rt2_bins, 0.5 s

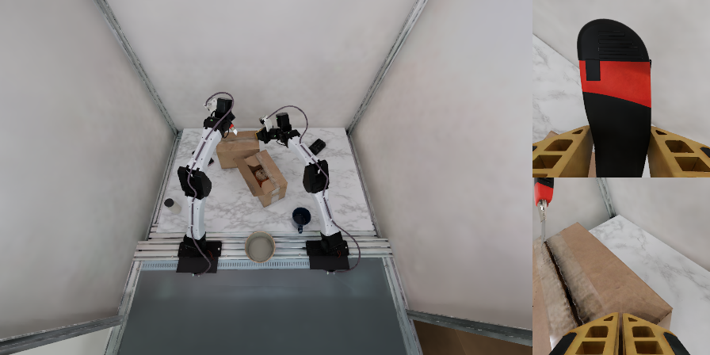R 572 38 177, 34 85 -40, 85 -47 -26, 1. L 601 208 282, 82 21 -53, 46 -79 40, 37. Camera -157 1 984, 49 -1 -87, -1 -100 1

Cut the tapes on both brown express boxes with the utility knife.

0 128 129 126 128 128 129 255 136 122 121 125 125 130 255
